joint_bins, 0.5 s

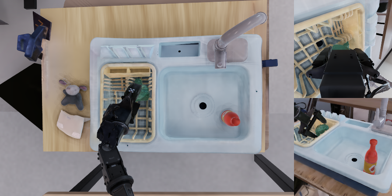R joints 32 2 31 -55 43 -2, 333 99 63, 61 -26 -75, 71 -23 66, 54. Camera 348 -14 739, -2 12 -99, -5 -99 -12

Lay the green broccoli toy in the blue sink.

123 135 129 120 120 134 253
